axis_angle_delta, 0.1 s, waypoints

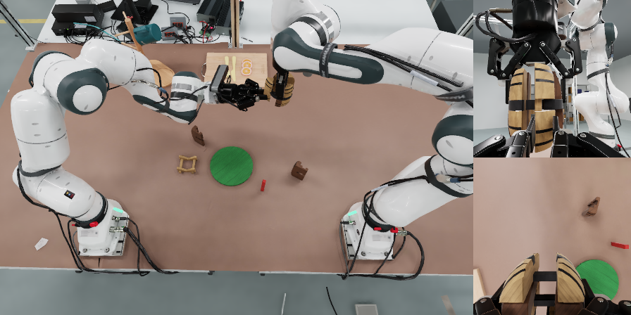R 360 -168 369, -2 -8 -100, -97 24 0, 83. L 360 -110 340, -26 -93 28, -96 27 0, 23. Camera -281 -27 1123, 44 2 -90, 2 -100 -1

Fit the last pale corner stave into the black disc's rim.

right position: -0.1 0.0 0.0; rotation: 0.31 0.10 0.94 0.3; gripper: 4.4
left position: -0.2 -0.4 0.0; rotation: -0.01 1.00 -0.04 0.4; gripper: 0.0
